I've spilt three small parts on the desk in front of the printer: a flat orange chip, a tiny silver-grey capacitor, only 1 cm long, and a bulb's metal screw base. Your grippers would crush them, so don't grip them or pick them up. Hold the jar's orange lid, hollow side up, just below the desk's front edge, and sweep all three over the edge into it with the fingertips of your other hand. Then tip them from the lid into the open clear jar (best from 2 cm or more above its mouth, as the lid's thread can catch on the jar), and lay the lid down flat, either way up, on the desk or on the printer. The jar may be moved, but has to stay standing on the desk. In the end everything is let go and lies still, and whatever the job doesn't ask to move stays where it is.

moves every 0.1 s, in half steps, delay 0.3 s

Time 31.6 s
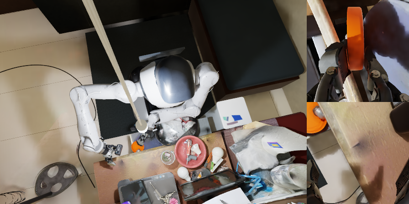C575 R434858244558573464481470407120e385779339 L467895270455543421522590536019e566831333

L485438517500520500490
L498412506499520502490
L506396500499520502490
L523388490497514503490e571470467
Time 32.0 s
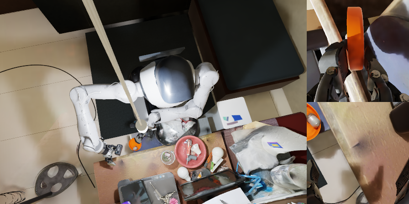C575 R434858244558573464481470407120e385779339 L463890275445543428527590534019e570829330

L532386488499510504490e571470475
L545388485499506504490
L550384482498504506490
L557388482499504504490
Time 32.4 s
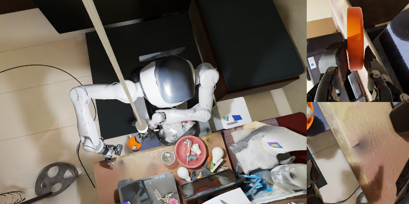C575 R434858244558573464481470407120e385779339 L466872275437543435531590531019e582824323

L557388482
L557390482499502504490
L558394484500502506490
L571414484502502507490
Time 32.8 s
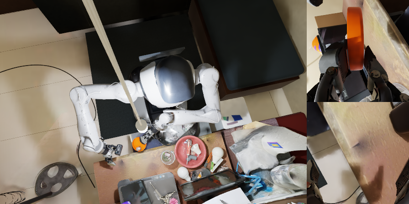C575 R434858244558573464481470407120e385779339 L476851272434543438530590530019e597817320

L578432486504500507490
L593458485510496509490
L599474487512496509490
L605484485513496507490
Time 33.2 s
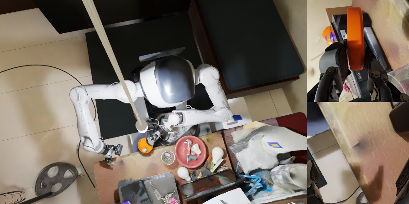C575 R434858244558573464481470407120e385779339 L489833269432542440527591532019e610808321

L605486485514496510490
L605486485514494510490
L605488485513494507490
L577488489509496506490
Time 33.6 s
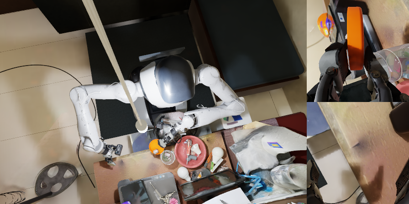C575 R434858244558573464481470407120e385779339 L509829267430543443521589541019e627801331

L554490490505496503490
L524494496
L509496496
hold
